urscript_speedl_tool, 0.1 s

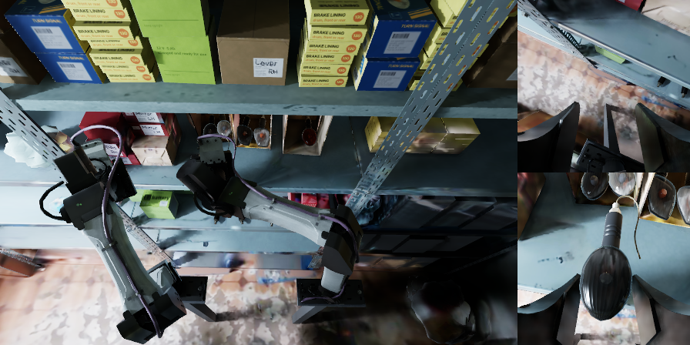R -121 689 458, -12 36 92, 99 -3 14, 53. L -382 671 371, -28 68 67, 92 -1 39, 59. Camera 1143, 0 84 54, 100 -1 0

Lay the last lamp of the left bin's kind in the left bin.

speedl(in_tool([0.097, 0.021, 0.220, 0.00, 0.01, 0.04]), a=5) # right
rq_move(220) # right
speedl(in_tool([0.000, 0.000, 0.000, 0.00, 0.00, 0.00]), a=5) # left
rq_move(81) # left
